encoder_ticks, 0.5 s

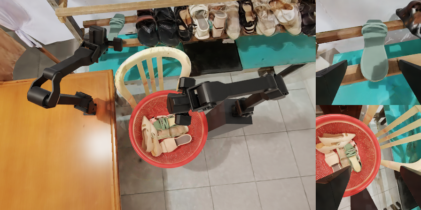R joints 12 94 92 -75 20 12, -7 -59 199, 30 29 -91, 95 -10 28, 78. L joints 67 74 39 -2 -14 -9, 357 300 127, 80 -7 -59, -9 -100 -2, 85. Camera -229 16 921, 27 2 -96, 1 -100 -1
2181,3113,3094,1198,2279,2188,78,2816,2892,2491,2021,1888,1941,85

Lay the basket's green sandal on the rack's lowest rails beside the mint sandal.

2171,3151,3045,1281,2261,2163,78,2816,2891,2491,2021,1888,1941,85
